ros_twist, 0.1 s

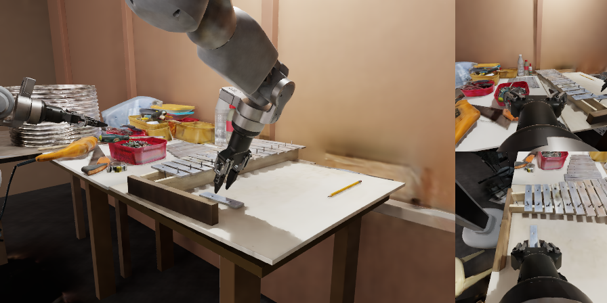R 506 -243 48, -2 44 -90, 100 5 1, 37. L 423 225 169, 95 -13 -27, -13 -99 -1, 102. Camera -57 -851 334, 67 70 -23, 72 -69 0

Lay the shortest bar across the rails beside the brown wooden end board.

right_twist: {linear: {x: 0.001, y: -0.003, z: 0.008}, angular: {x: 0.00, y: 0.00, z: 0.00}}
right_gripper: {position: 0.037}
left_twist: {linear: {x: 0.000, y: 0.000, z: 0.000}, angular: {x: 0.00, y: 0.00, z: 0.00}}
left_gripper: {position: 0.102}
